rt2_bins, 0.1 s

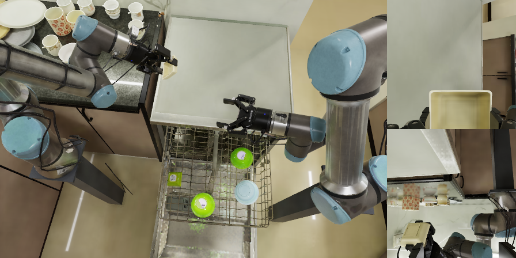R 174 -43 177, 19 96 -19, -98 19 -1, 87. L 328 147 186, 9 -79 -61, 1 -61 79, 71. Camera -240 19 940, 41 2 -91, 10 -99 2

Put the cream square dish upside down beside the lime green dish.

0 131 125 132 132 127 128 1 113 115 134 111 130 120 168
